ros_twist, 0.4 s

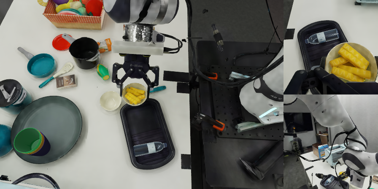R 438 57 148, 2 72 -69, 100 -2 0, 81. Camera 394 343 741, 3 -44 -90, -100 -7 0

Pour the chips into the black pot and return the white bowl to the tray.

twist: {linear: {x: 0.001, y: 0.001, z: -0.001}, angular: {x: 0.00, y: 0.00, z: 0.00}}
gripper: {position: 0.041}
